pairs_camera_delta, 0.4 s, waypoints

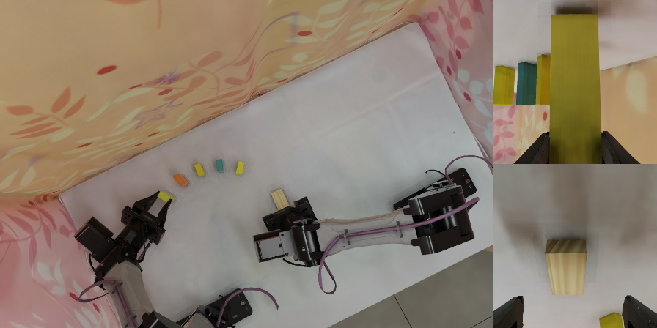R 91 114 1163, -14 -23 96, -90 43 -3, 60. L -197 84 1137, 44 -67 60, -85 -53 4, 28. Camera 1227, 0 -6 -100

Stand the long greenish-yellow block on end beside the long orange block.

R: position x=+1 y=-3 z=+4 rotation rx=+0.0 ry=+0.4 rz=-0.1 | L: position x=+2 y=-1 z=+2 rotation rx=-0.1 ry=+0.0 rz=-0.1 grip=-12
